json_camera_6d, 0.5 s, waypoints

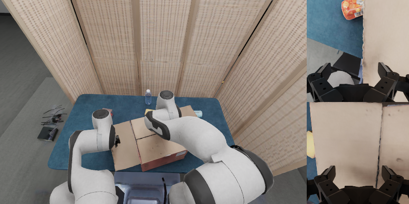R 48 145 980, -5 55 83, 32 80 -51, 85. L -273 276 868, -13 69 71, 93 -16 32, 85. Camera 1080, 2 -63 -78
{"right": {"position": [0.048, 0.145, 0.980], "rotation": [0.946, -0.240, 0.219, 0.321, 0.798, -0.511], "gripper": 0.085}, "left": {"position": [-0.273, 0.276, 0.868], "rotation": [-0.335, -0.709, 0.621, 0.933, -0.158, 0.323], "gripper": 0.085}}

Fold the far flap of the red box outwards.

{"right": {"position": [0.020, 0.177, 1.000], "rotation": [0.951, -0.232, 0.203, 0.304, 0.812, -0.498], "gripper": 0.085}, "left": {"position": [-0.254, 0.239, 0.845], "rotation": [-0.300, -0.745, 0.595, 0.954, -0.221, 0.204], "gripper": 0.085}}
